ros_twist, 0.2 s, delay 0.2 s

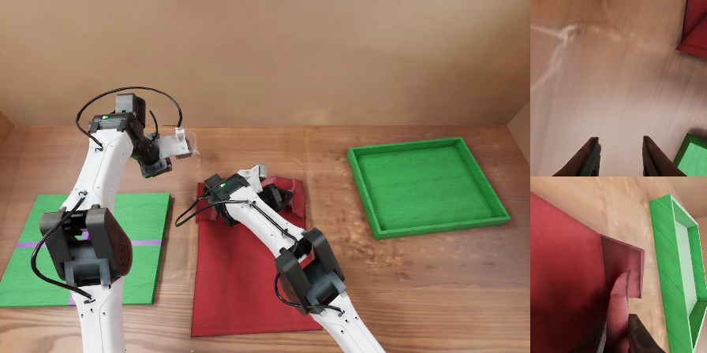R 485 -54 49, 50 -74 -44, -8 -55 83, 11. L 561 266 88, 32 -16 -93, -91 -34 -25, 27. Camera 62 5 783, 55 0 -83, -1 -100 0

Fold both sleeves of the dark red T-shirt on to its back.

right_twist: {linear: {x: -0.001, y: -0.001, z: -0.001}, angular: {x: -0.01, y: 0.02, z: 0.01}}
right_gripper: {position: 0.000}
left_twist: {linear: {x: 0.000, y: 0.003, z: -0.001}, angular: {x: 0.02, y: 0.02, z: 0.02}}
left_gripper: {position: 0.028}
